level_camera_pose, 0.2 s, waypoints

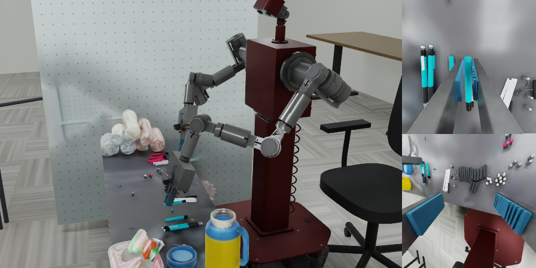R -69 712 1797, -9 86 -51, -30 46 83, 74. L -114 791 1469, -34 94 -5, -34 -7 94, 9. Camera 855, 0 34 94, 100 0 0
R483678699491586449470546583074 L471698617466594495466493594009

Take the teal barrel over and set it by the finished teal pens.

R482676707485592465467529590074 L471709616468594489466500594000
